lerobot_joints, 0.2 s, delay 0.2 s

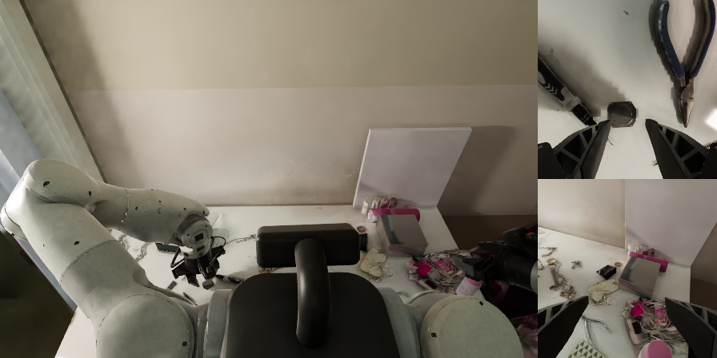R joints -145 -61 169 -130 36 44 62, 252 -405 245, 76 30 -58, 38 -93 1, 80. L joints 151 44 -115 -112 -1 -2 -44, 334 241 25, -1 2 -100, -54 84 2, 36. Camera -191 43 876, 75 1 -67, -1 -100 -1
{"right_j1.pos": -145.1, "right_j2.pos": -60.8, "right_j3.pos": 168.7, "right_j4.pos": -130.3, "right_j5.pos": 36.3, "right_j6.pos": 43.8, "right_j7.pos": 62.2, "right_grip.pos": 100, "left_j1.pos": 150.5, "left_j2.pos": 44.3, "left_j3.pos": -115.1, "left_j4.pos": -112.4, "left_j5.pos": -1.2, "left_j6.pos": -2.3, "left_j7.pos": -44.2, "left_grip.pos": 46}

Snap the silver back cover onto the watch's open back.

{"right_j1.pos": -145.1, "right_j2.pos": -60.8, "right_j3.pos": 168.7, "right_j4.pos": -130.3, "right_j5.pos": 36.3, "right_j6.pos": 43.8, "right_j7.pos": 62.2, "right_grip.pos": 100, "left_j1.pos": 151.7, "left_j2.pos": 45.1, "left_j3.pos": -115.7, "left_j4.pos": -112.4, "left_j5.pos": -1.3, "left_j6.pos": -1.2, "left_j7.pos": -43.7, "left_grip.pos": 47}
